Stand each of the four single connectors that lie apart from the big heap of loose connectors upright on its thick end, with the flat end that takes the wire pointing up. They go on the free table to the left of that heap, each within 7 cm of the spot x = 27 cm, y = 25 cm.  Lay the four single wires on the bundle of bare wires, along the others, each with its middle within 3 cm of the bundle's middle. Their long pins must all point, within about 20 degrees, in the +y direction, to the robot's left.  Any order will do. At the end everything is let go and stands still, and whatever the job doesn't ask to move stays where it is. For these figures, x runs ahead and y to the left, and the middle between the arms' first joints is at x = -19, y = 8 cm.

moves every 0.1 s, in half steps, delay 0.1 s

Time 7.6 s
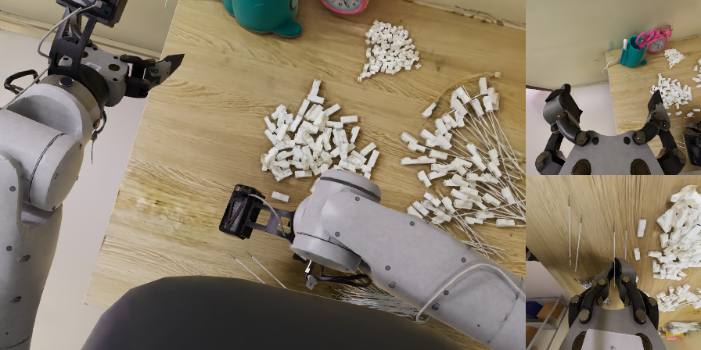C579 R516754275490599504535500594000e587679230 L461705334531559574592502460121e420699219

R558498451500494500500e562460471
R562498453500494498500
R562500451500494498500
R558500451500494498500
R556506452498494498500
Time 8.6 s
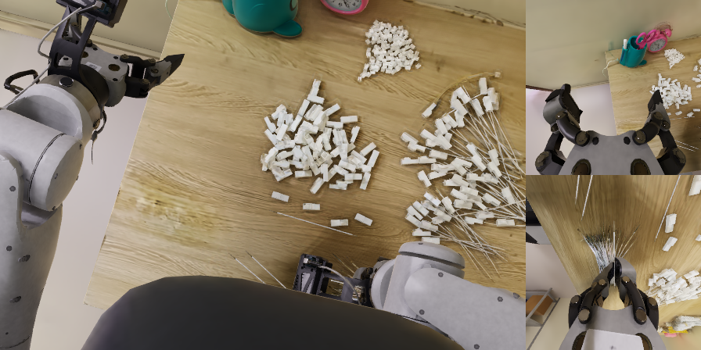C579 R538754255490599503525500597000e607668213 L461705334531559574592502460121e420699219

R515508492
R511510493
R513512490500498500500
R512514487
R514514488498498498500
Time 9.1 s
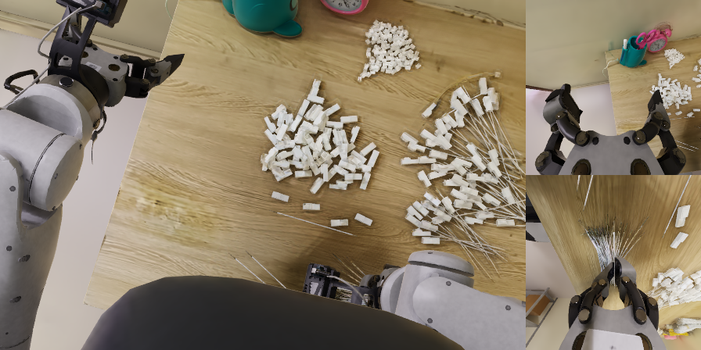C579 R540756252489599503523500597000e609666211 L461705334531559574592502460121e420699219

R511514489
R509510493
R507506493
R506504497
R504504497
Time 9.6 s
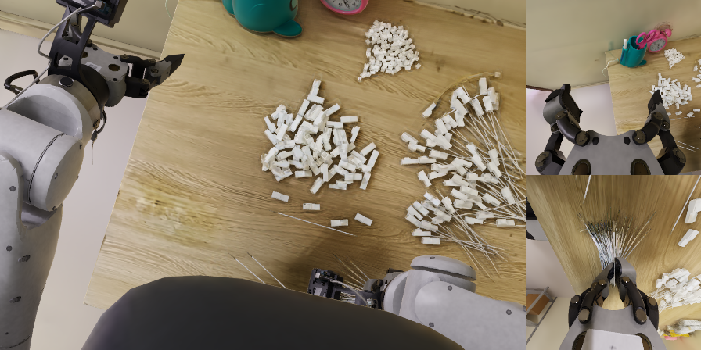C579 R542758251490599503522500598000e609666210 L461705334531559574592502460121e420699219

R504504497
R504502497
R502502498
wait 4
R500500500500498500514
R500498500500498500508
R500492500500500500506
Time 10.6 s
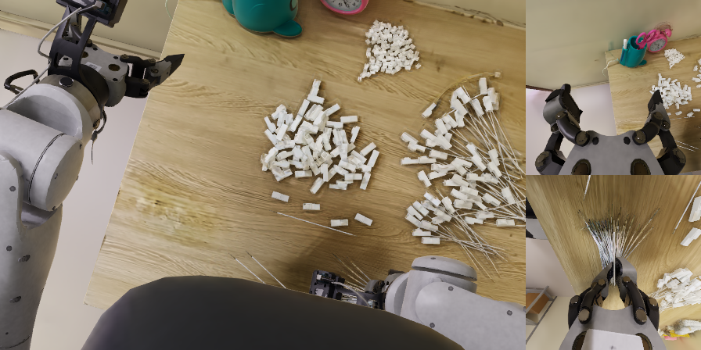C579 R542758251490600502522500598008e609666210 L461705334531559574592502460121e420699219

R500486500
R481478506502508500500
R464472512502518500500
R438474515502518502500
R426482515502518502500
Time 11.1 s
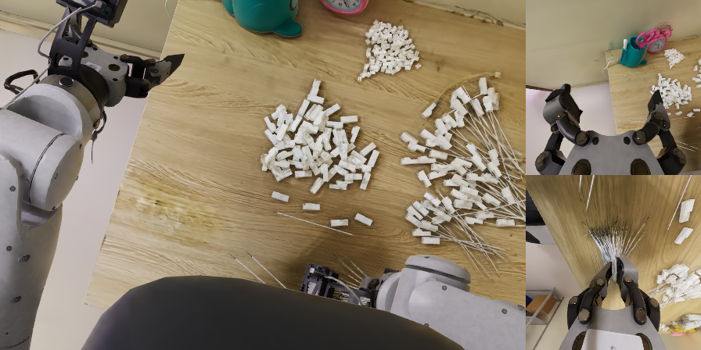C579 R538755252492600503530500595007e608667212 L461705334531559574592502460121e420699219

R418486514500518502500
R447492508500510502500
R446494510502510504500
R438498513500518502500e460516546
R420496514500518502500e447518558
